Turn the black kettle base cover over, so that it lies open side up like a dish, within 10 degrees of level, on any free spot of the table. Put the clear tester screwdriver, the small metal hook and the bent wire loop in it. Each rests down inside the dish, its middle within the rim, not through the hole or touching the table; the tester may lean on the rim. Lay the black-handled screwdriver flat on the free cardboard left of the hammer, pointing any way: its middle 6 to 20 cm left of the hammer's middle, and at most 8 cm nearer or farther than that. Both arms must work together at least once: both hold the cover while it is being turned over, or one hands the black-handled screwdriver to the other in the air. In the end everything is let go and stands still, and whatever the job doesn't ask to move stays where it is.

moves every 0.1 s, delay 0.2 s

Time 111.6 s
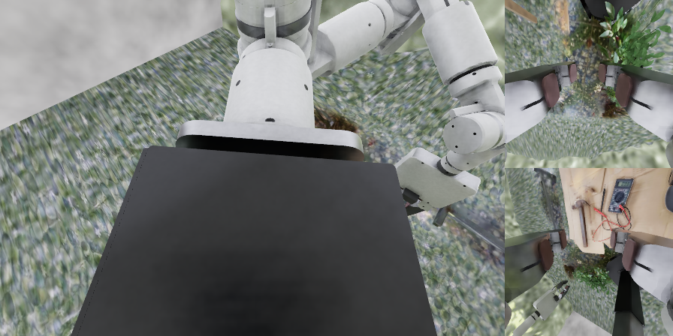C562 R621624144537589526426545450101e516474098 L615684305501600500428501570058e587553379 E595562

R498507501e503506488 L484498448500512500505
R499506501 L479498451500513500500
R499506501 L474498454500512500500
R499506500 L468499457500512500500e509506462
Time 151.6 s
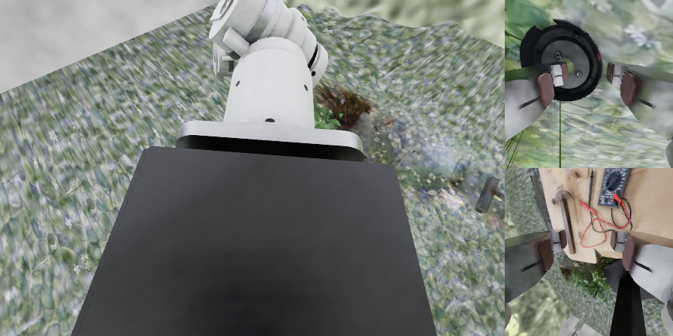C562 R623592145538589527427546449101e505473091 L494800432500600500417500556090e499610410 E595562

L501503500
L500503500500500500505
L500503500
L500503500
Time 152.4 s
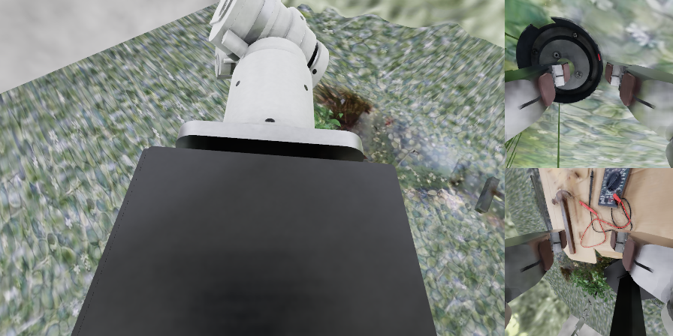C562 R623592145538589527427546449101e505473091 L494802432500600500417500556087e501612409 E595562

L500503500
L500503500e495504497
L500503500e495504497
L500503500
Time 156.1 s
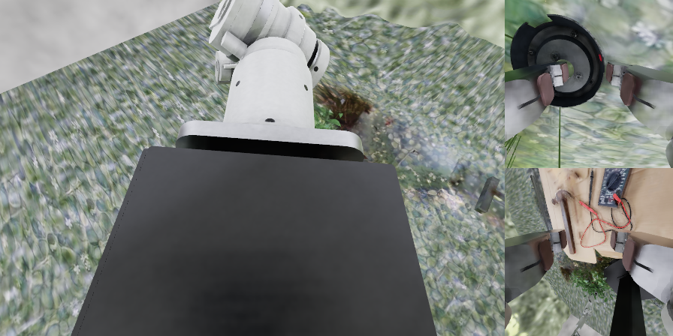C562 R623592145538589527427546449101e505473091 L495804431500600500418500557088e500615406 E595562

L500501500500500500490
L501501499500500500490
L501500499500500500494
hold
L501501500500500500496
L501501500500500500492
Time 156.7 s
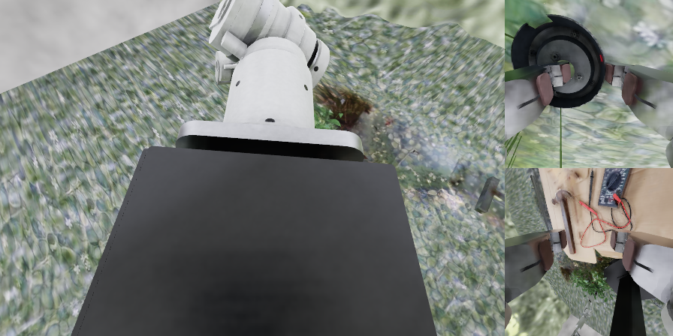C562 R623592145538589527427546449101e505473091 L496805430500600500417500556067e500615406 E595562

hold
L501500499500500500496
L500500500
L500500500500500500513
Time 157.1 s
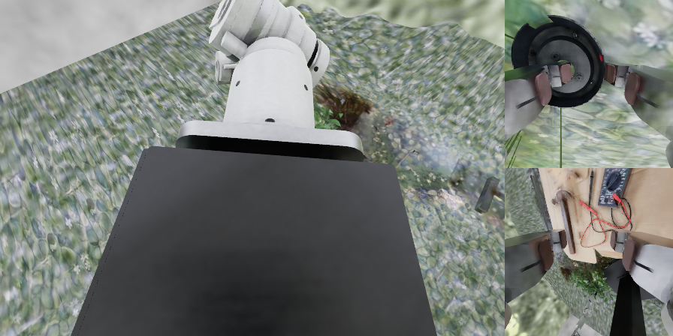C562 R623592145538589527427546449101e505473091 L496804430500600500418500557051e500615406 E595562

hold
L500500500500500500505
L500500500500500500506
L500500500500500500505
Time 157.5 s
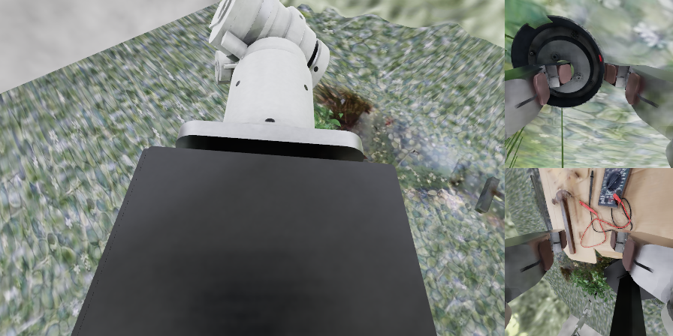C562 R623592145538589527427546449101e505473091 L496804429500600500418500557054e500615407 E595562

hold
L500501500500500500505
L500501500500500500506
L501501499500500500505
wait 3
L500501500500500500505
L500501500500500500505
L500502500500500500505
L500501500500500500505
L500501500500500500505
hold
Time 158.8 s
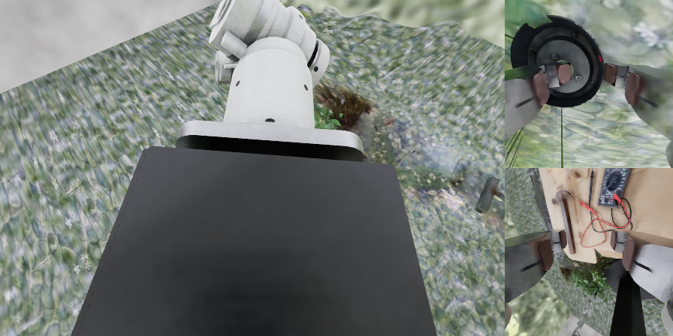C562 R623592145538589527427546449101e505473091 L496804430500600500418500557054e500615407 E595562

hold
hold
L500501500
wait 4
L500502500
L500502500
hold
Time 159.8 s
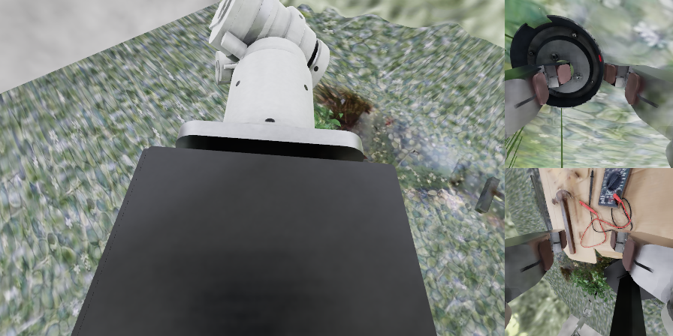C562 R623592145538589527427546449101e505473091 L496805430500600500418500557053e500615406 E595562

hold
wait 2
L500502500
L500502500
hold
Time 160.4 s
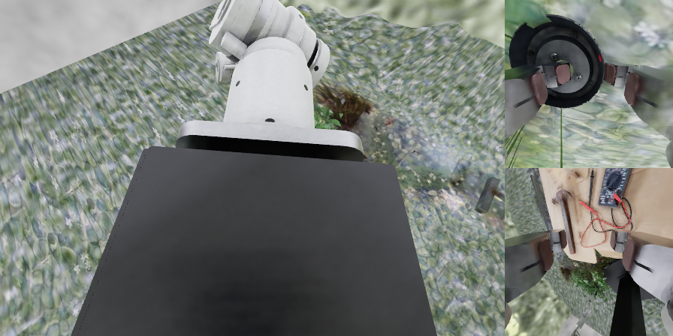C562 R623592145538589527427546449101e505473091 L496805430500600500418500557053e501615406 E595562

hold
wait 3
L500502500
hold
hold
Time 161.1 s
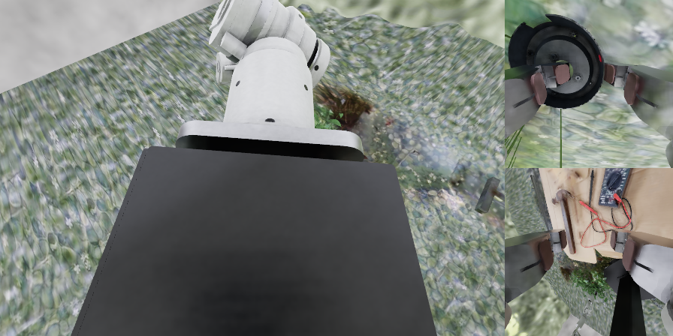C562 R623592145538589527427546449101e505473091 L496805430500600500418500557053e501616406 E595562

hold
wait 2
L500502500
hold
hold
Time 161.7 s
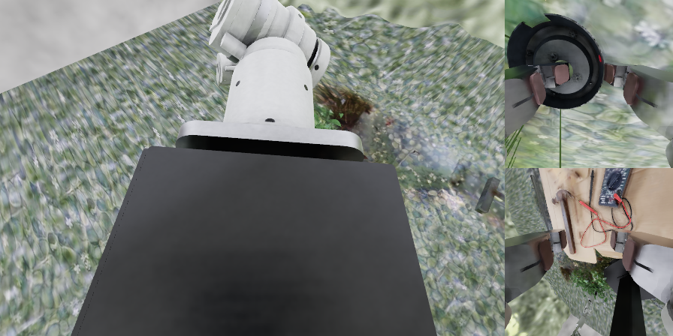C562 R623592145538589527427546449101e505473091 L496806430500600500418500557053e501616405 E595562

hold
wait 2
L500502499
hold
hold
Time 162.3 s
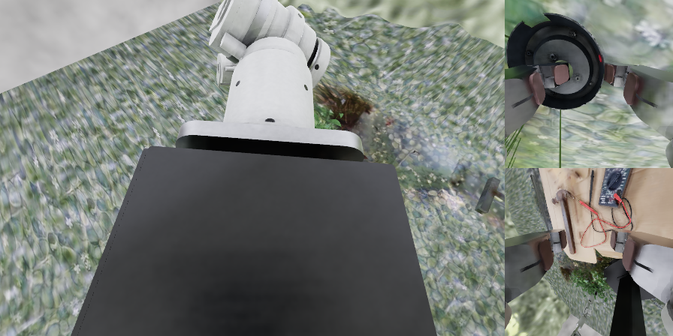C562 R623592145538589527427546449101e505473091 L496806430500600500418500557053e501617405 E595562

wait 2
L500499500
L500498500
L499498501500500500490
L499497500500500500492
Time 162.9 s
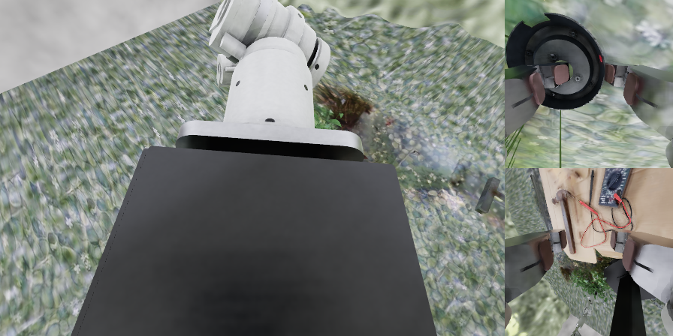C562 R623592145538589527427546449101e505473091 L496806430500600500418500557054e501617405 E595562

L499497500
L500497501500500500507
L500497501500500500507
L499497500500500500507
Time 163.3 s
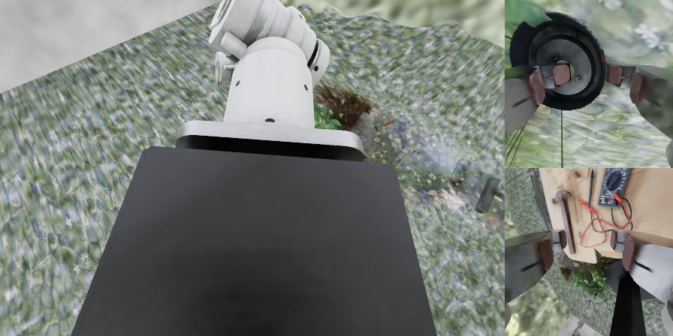C562 R623592145538589527427546449101e505473091 L496805429500600500418500557043e500615406 E595562

L499498500500500500508
L500498500500500500508
L500499501500500500508
L500500501500500500508
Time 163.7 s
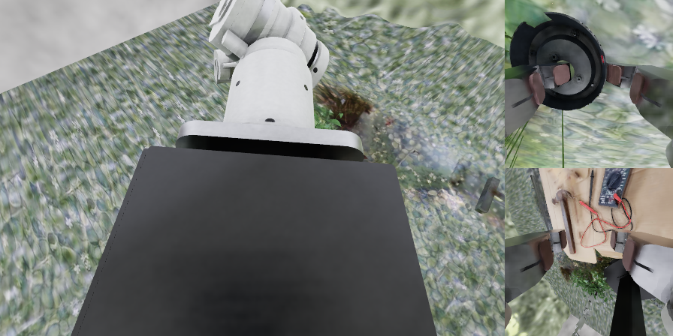C562 R623592145538589527427546449101e505473091 L496803429500600500418500557043e499613408 E595562

L500500500500500500508e495500499
L500501500500500500508e495500499
L499501501500500500508
L500501499500500500508
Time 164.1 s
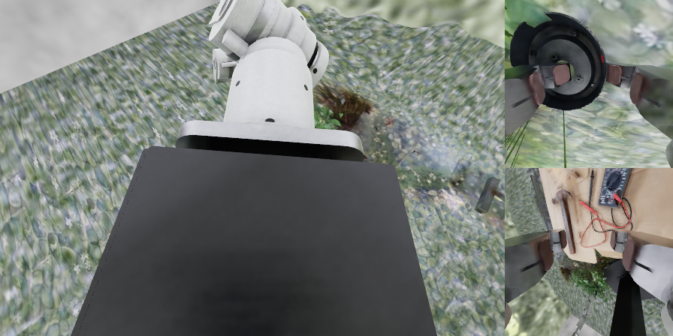C562 R623592145538589527427546449101e505473091 L497803430501600500418501557043e498613408 E595562

L500500500500500500508
L500500501500500500508
L500501501500500500508
L500501500500500500508
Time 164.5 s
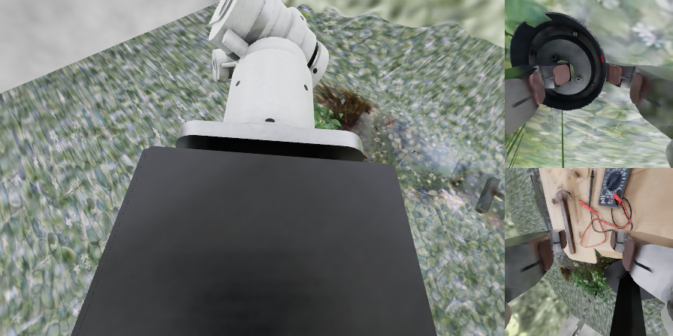C562 R623592145538589527427546449101e505473091 L496803430500600500418500557043e498613408 E595562

L499500500500500500508
L500500499500500500508
L500501500500500500508
L500501501500500500508
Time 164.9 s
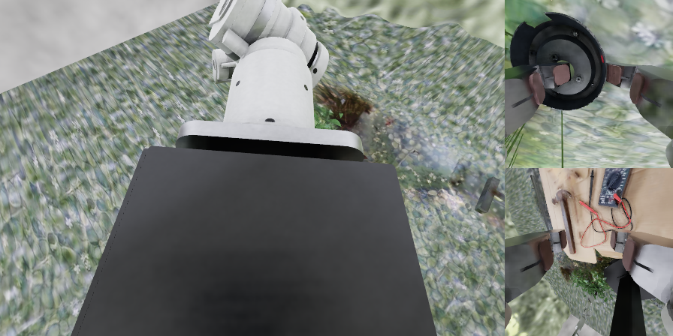C562 R623592145538589527427546449101e505473091 L496803430500600500418500557043e498613408 E595562

L499500500500500500508
L501500499500500500508
L500501500500500500508
L500501500500500500508
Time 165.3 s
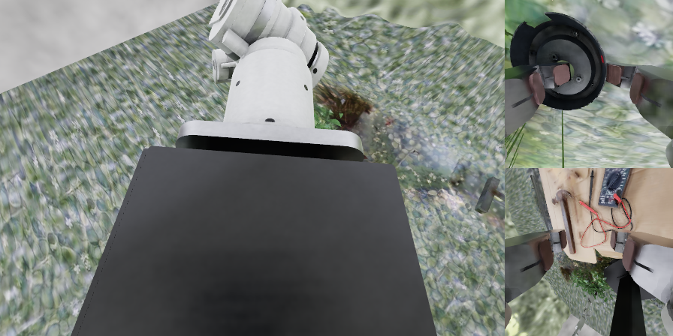C562 R623592145538589527427546449101e505473091 L496803430500600500418500557043e498613408 E595562

L500500500500500500508
L500500500500500500508
L500501500500500500508
L500501500500500500508
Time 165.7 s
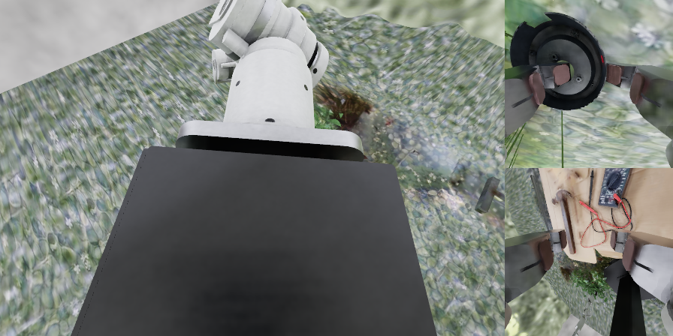C562 R623592145538589527427546449101e505473091 L496803430500600500418500557043e498613408 E595562

L500500500500500500508
L500500500500500500508
L500501500500500500508
L500501500500500500508
L500500500500500500508
L500500500500500500508
L500501500500500500508
L500501500500500500508
L500500500500500500508
L500500500500500500508
L500501500500500500508
L500501500500500500508
L500500500500500500508
L500500500500500500508
L500501500500500500508
L500501500500500500509
L500500500500500500509
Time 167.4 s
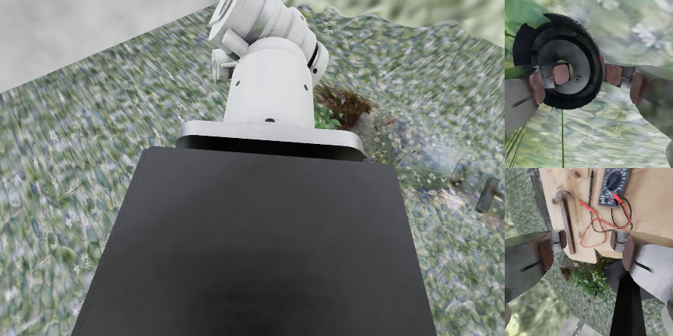C562 R623592145538589527427546449101e505473091 L496803430500600500418500557042e498613408 E595562

L500500500500500500508
L500501500500500500508
L500501500500500500508
L500500500500500500507
L500500500500500500508
L500501500500500500509
L500501500500500500508
L500500500500500500507
L500500500500500500508
L500501500500500500509
L500501500500500500508
L500500500500500500508
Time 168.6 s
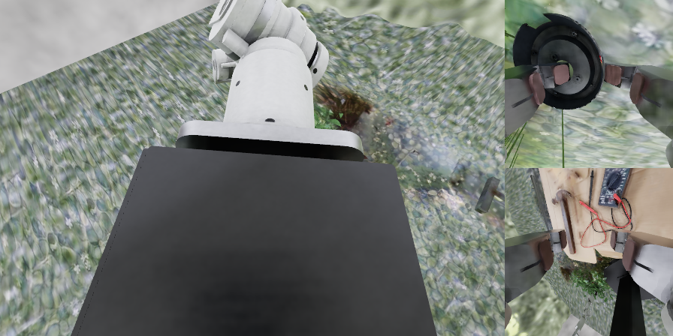C562 R623592145538589527427546449101e505473091 L496803430500600500418500557042e498613408 E595562

L500500500500500500508
L500501500500500500507
L500501500500500500518
L499500501500500500517
L499500501500500500511
L500500500500500500512
L499501500500500500513
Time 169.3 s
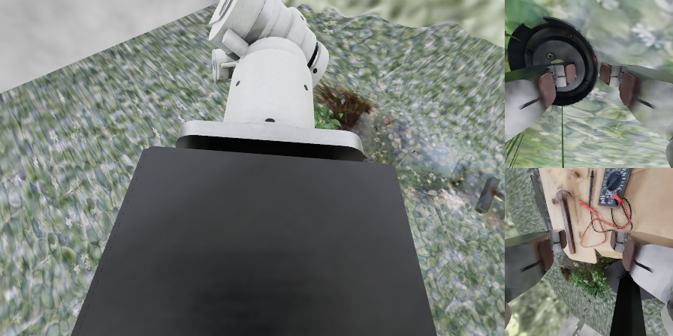C562 R623592145538589527427546449101e505473091 L496803430500600500418500557060e498613408 E595562

L499501501500500500513
L500500501500500500512
L500500500500500500509
L499500500500500500514
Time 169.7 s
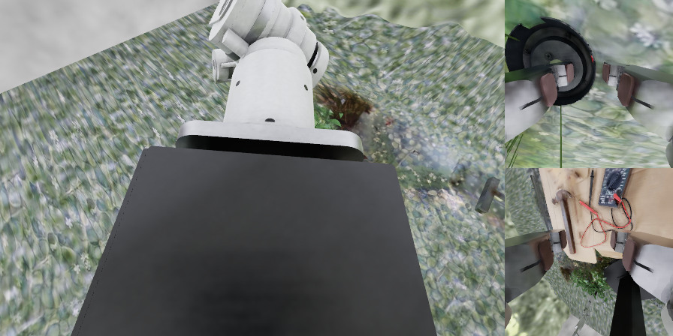C562 R623592145538589527427546449101e505473091 L495803431500600500418500557074e498613408 E595562

L499501501500500500510
L500501501500500500505
hold
L500500500
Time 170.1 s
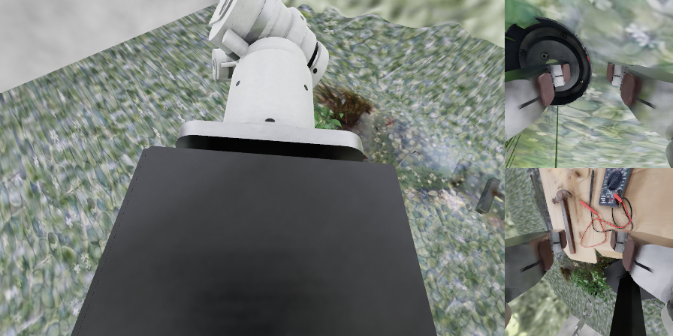C562 R623592145538589527427546449101e505473091 L494803432500600500418500557085e498613408 E595562

hold
L500499500
hold
hold
hold
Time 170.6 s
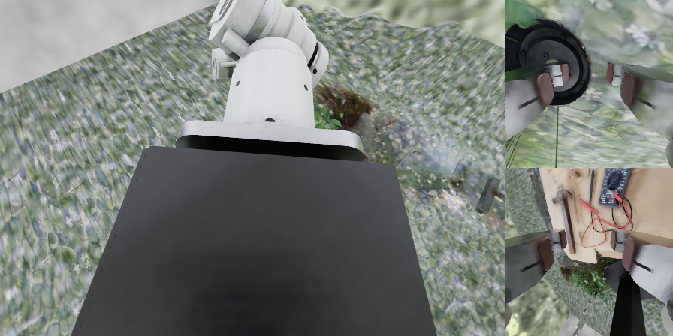C562 R623592145538589527427546449101e505473091 L494803431500600500418500557088e498613408 E595562

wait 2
L500497500
L500495500
L501495499501500501500
L503496498502500503500
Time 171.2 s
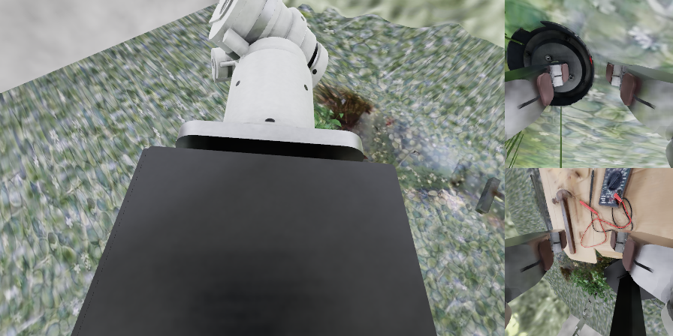C562 R623592145538589527427546449101e505473091 L495802430500600499418501557088e497612408 E595562

L506497496502500503500
L508498496502500503500
L508499496503499503500
L508499495503500503500
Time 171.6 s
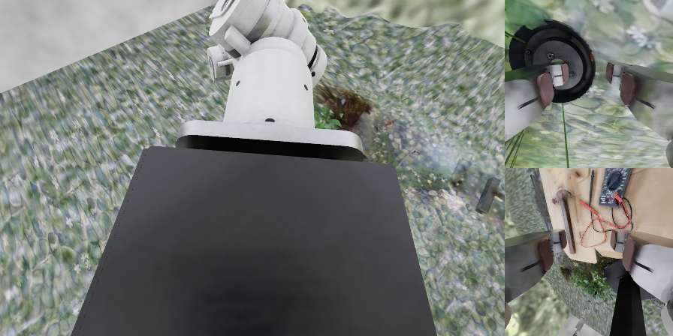C562 R623592145538589527427546449101e505473091 L497800430495600503418494557088e494609410 E595562

L500500500500500500500
L500500500500500500500 B500500500
L495499505502501503500
hold
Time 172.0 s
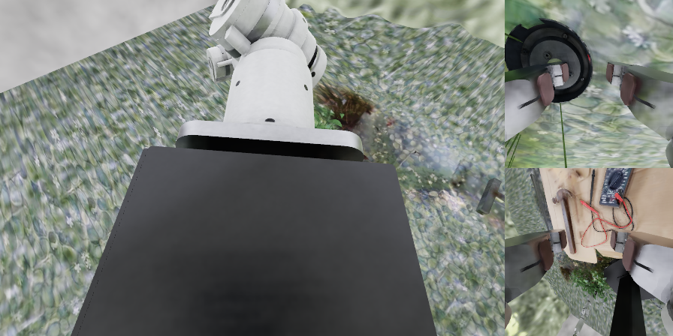C562 R623592145538589527427546449101e505473091 L495799432494600505418492557088e494609410 E595562

hold
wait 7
L495500502
L491501503500499500500
L489501505501499501500
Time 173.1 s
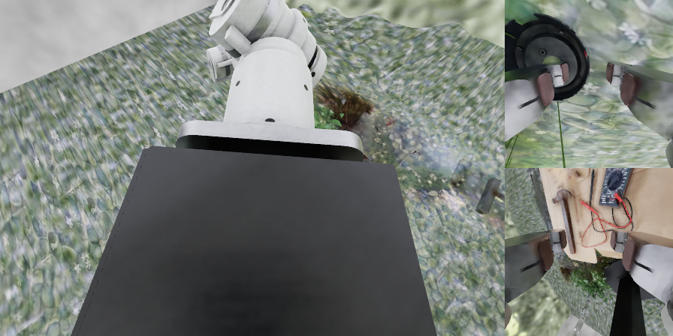C562 R623592145538589527427546449101e505473091 L495799433493600506419491558088e494609410 E595562

L488500506
L487501506
L485501508501499501500
L485501509
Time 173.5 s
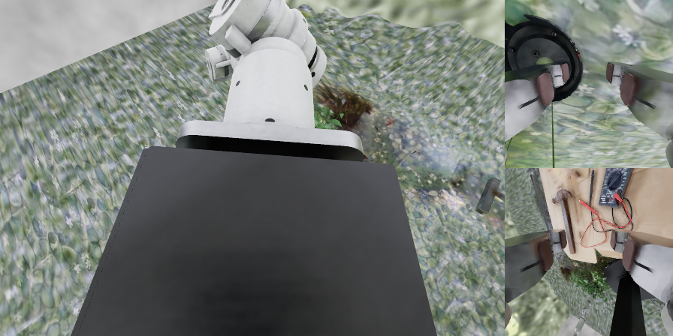C562 R623592145538589527427546449101e505473091 L490799435492599506418490557088e493609410 E595562

L485500510
L484500511
L484500511
L484500511
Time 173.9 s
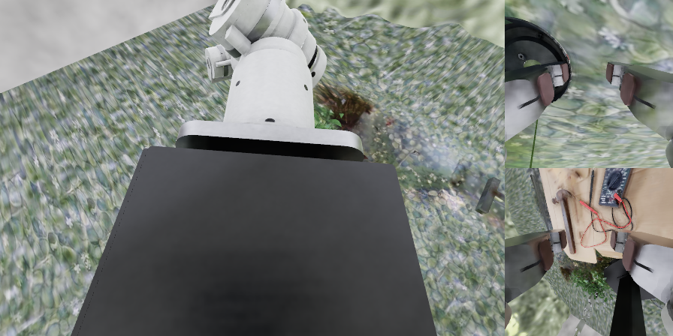C562 R623592145538589527427546449101e505473091 L483799438491599507418489556088e494610409 E595562

L484501511
L485501512
L485501511
L484500511
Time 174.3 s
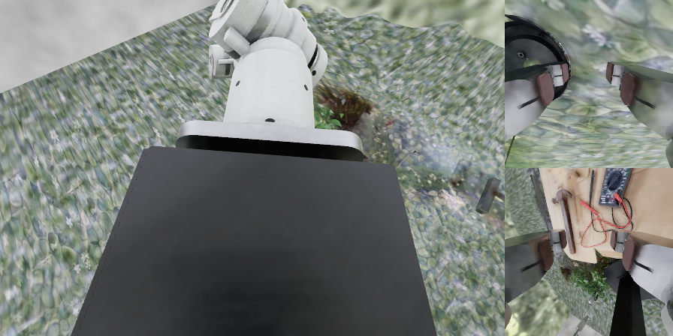C562 R623592145538589527427546449101e505473091 L477799443491599507418489556088e496612408 E595562

L484500511
L493500504
L502499497
L509498494e493490507
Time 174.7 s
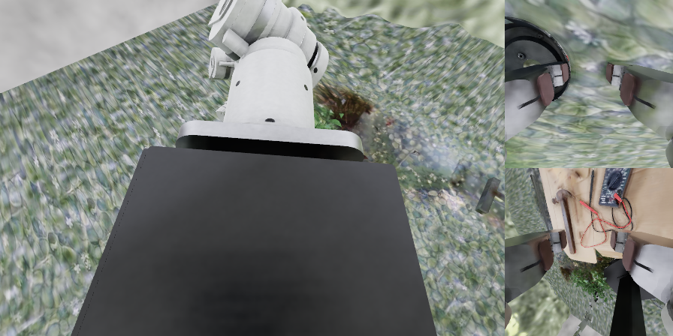C562 R623592145538589527427546449101e505473091 L471799448491599507418488556088e496615406 E595562

L512498492e493489507
L514499492
L515500489
L516500489
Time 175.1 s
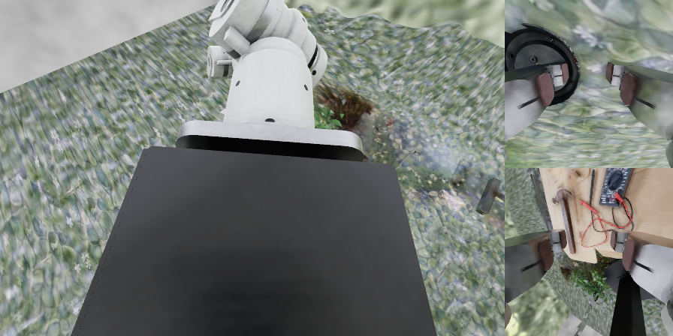C562 R623592145538589527427546449101e505473091 L476799444491599507418488556088e494612408 E595562

L516499489
L513499491
L511500492
L506501496
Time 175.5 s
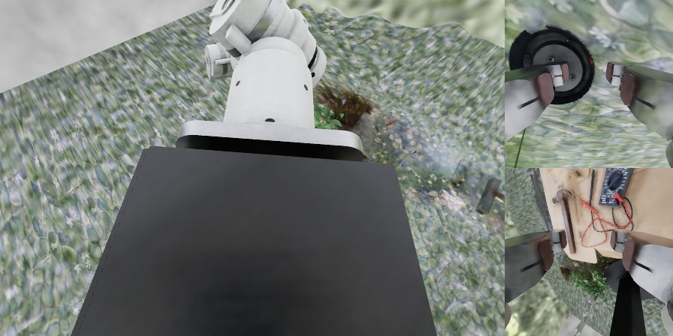C562 R623592145538589527427546449101e505473091 L481798440491599507418488556088e493609409 E595562

L502501499
hold
hold
hold
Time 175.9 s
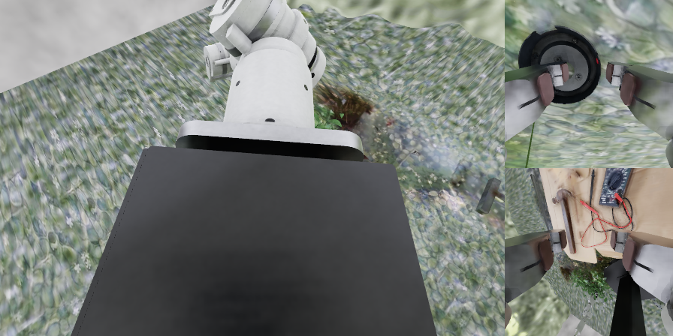C562 R623592145538589527427546449101e505473091 L484798438491599507418489556088e492609410 E595562

hold
L501502501
L502502501
L501502502
L501502502
L501501501
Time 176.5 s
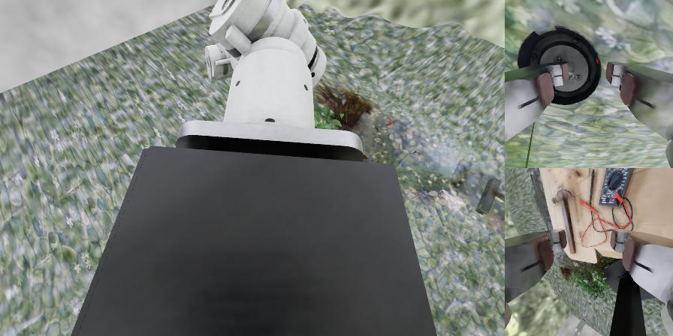C562 R623592145538589527427546449101e505473091 L483799439491599507418489556088e494609410 E595562

L501502501
L501502501
L501502501
L502502501
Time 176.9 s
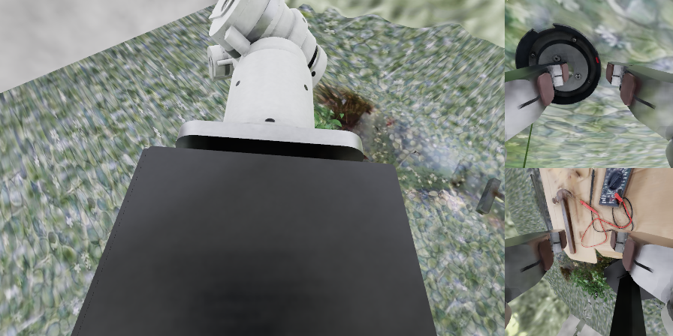C562 R623592145538589527427546449101e505473091 L484799439491599507418489556088e495610409 E595562

L502503501
L501502501
L500502501
L500502500
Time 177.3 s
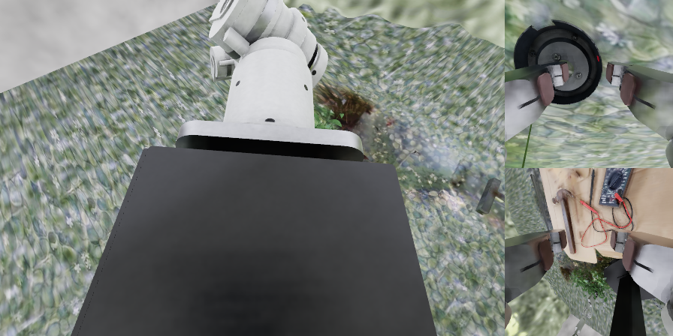C562 R623592145538589527427546449101e505473091 L484800440491599507418489556088e497611409 E595562

L500503500
L500502500
L501502500
L500503500
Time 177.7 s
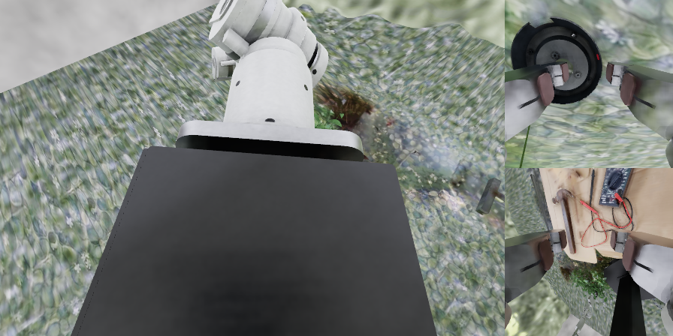C562 R623592145538589527427546449101e505473091 L484801440491599507418488556088e498612408 E595562

L500503500
hold
L500502500
L500502500
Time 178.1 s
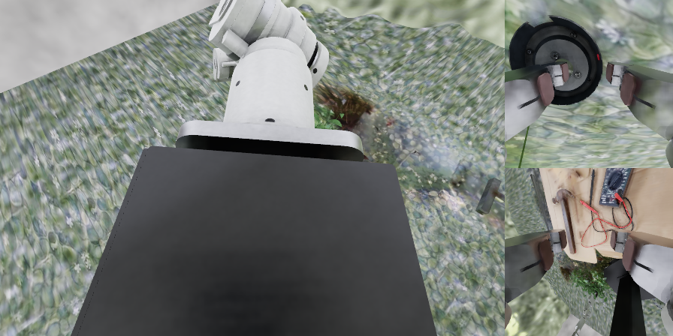C562 R623592145538589527427546449101e505473091 L485802440491599507418488557088e499613408 E595562

L500503499
L501502500
L500502500
L500503500
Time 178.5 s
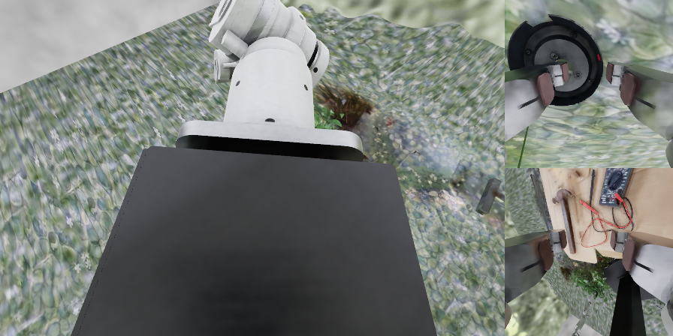C562 R623592145538589527427546449101e505473091 L485802440491599507418488556088e499614407 E595562

L500503500
hold
hold
hold
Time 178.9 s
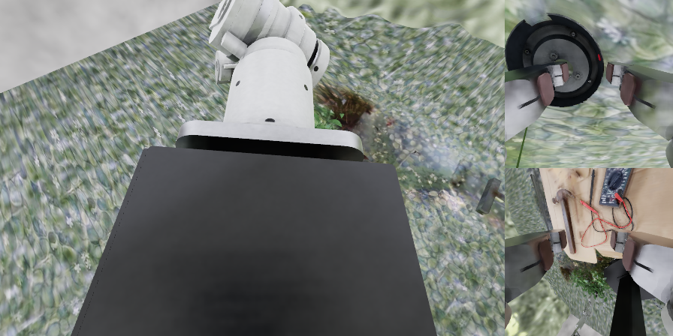C562 R623592145538589527427546449101e505473091 L485803440491599507418488556088e500615406 E595562

hold
hold
L500501500
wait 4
L500501500
L500502500
hold
hold
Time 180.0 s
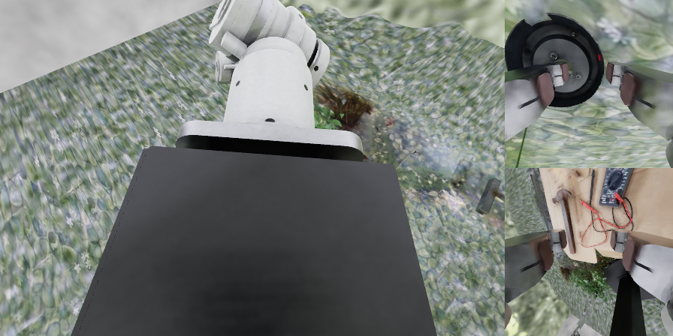C562 R623592145538589527427546449101e505473091 L485803440491599507418488556088e501615406 E595562

hold
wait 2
L501501500500500500495
L501501499500500500495
hold
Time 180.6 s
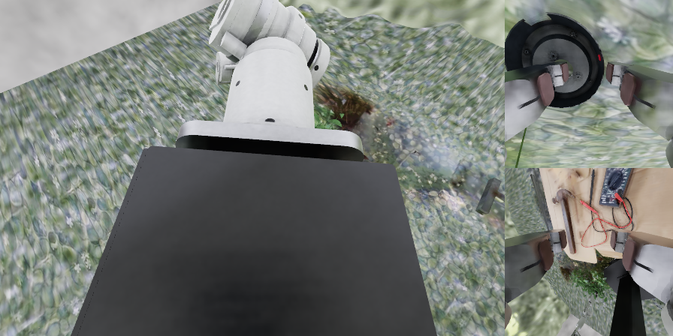C562 R623592145538589527427546449101e505473091 L485804440491599507418488556084e501616406 E595562

hold
L501500500500501500496
hold
L501500499500500500507
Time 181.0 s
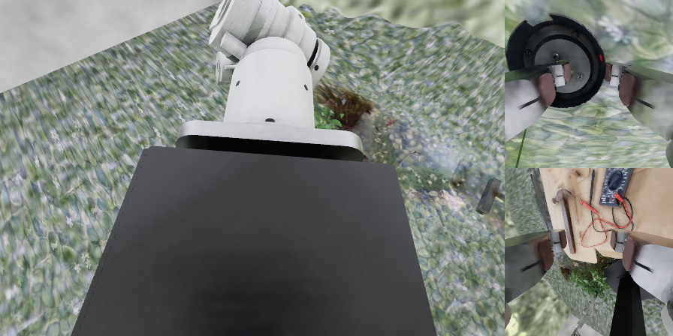C562 R623592145538589527427546449101e505473091 L485804441491599507418488556078e501616406 E595562

hold
L500500500500500500495
hold
L500499500500500500507
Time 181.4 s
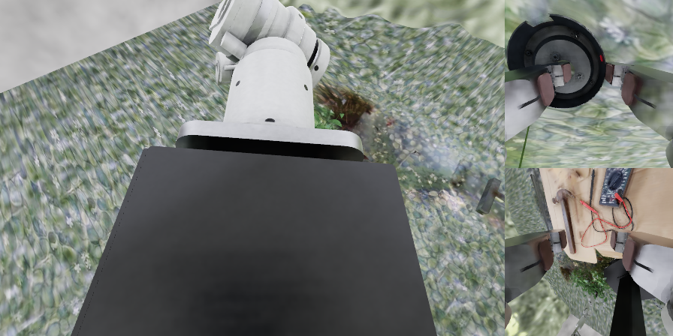C562 R623592145538589527427546449101e505473091 L485804440491599507418489556070e501616406 E595562

hold
hold
L500500500500500500505
L501500500500500500505
